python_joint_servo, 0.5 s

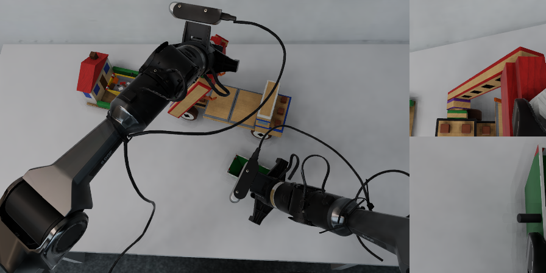R joints 44 93 -34 -37 4 15, 247 -69 35, 41 35 -85, 86 -44 24, 2. L joints -38 108 -103 20 48 -30, 452 26 257, 67 -21 -71, -29 -96 1, 21. Camera 1 -6 849, 41 6 -91, 1 -100 -6
right.servo_j([0.777, 1.631, -0.599, -0.641, 0.068, 0.253])
right.gripper.move(0.002)
left.servo_j([-0.655, 1.878, -1.800, 0.356, 0.839, -0.525])
left.gripper.move(0.021)

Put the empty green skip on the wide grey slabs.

right.servo_j([0.776, 1.631, -0.599, -0.639, 0.068, 0.251])
right.gripper.move(0.000)
left.servo_j([-0.562, 1.832, -1.766, 0.221, 0.803, -0.405])
left.gripper.move(0.000)
